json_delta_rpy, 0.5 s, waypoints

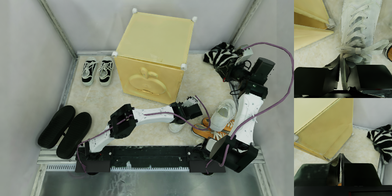R 332 -337 330, 86 43 -27, 40 -90 -16, 0. L 212 -159 70, 60 -17 -78, -58 -76 -29, 9. Camera -172 -5 945, 49 2 -87, 0 -100 -2

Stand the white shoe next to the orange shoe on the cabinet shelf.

{"right": {"rotation": {"roll": 0.1, "pitch": 0.0, "yaw": 0.0}}, "left": {"position": {"x": -8.5, "y": 1.0, "z": 13.9}, "rotation": {"roll": -0.8, "pitch": 0.9, "yaw": -0.1}, "grip": 0.41}}
